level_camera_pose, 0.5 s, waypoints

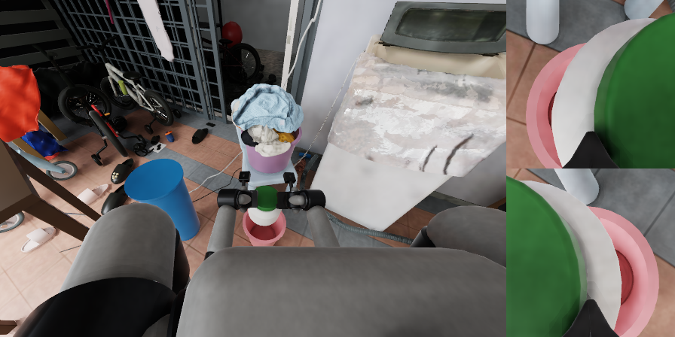R 126 636 412, -23 82 53, 97 19 13, 0. L -8 630 414, 26 81 53, 97 -21 -15, 0. Base. Camera 1059, 0 73 69, 100 0 0
R531659353477582553597519513000 L498658354526581553597479485000 B500500500

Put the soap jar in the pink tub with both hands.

R532668353477582553597519513000 L498666354526581553597478485000
